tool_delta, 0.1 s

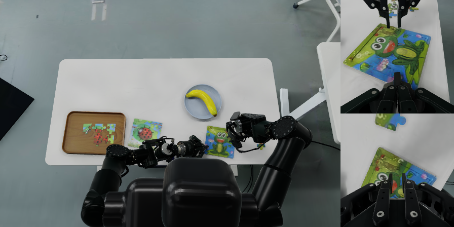R 298 1253 297, 0 100 1, 32 0 -95, 20. L 178 1278 261, 79 59 19, 23 0 -97, 0. Camera 1296, 0 95 32, 100 0 0

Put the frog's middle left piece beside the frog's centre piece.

R473497501499500519501 L488498499501496499500
